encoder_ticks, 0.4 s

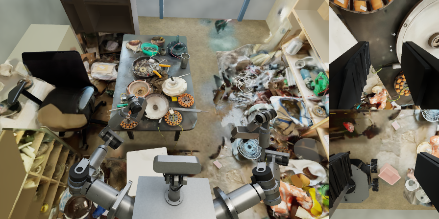R joints 152 -46 -70 -101 52 147 26, 345 -441 108, -1 2 -100, 0 -100 -2, 72. L joints -1 80 -64 -80 -41 118 -130, 493 190 126, 16 -12 -98, 93 -32 20, 34. Camera -98 46 1202, 52 0 -86, 3 -100 2
3778,1520,1249,898,2639,3718,2340,72,2036,2961,1324,1135,1582,3393,566,34

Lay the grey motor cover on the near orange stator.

3778,1520,1249,898,2639,3718,2340,72,2019,3066,1351,1249,1696,3310,327,28
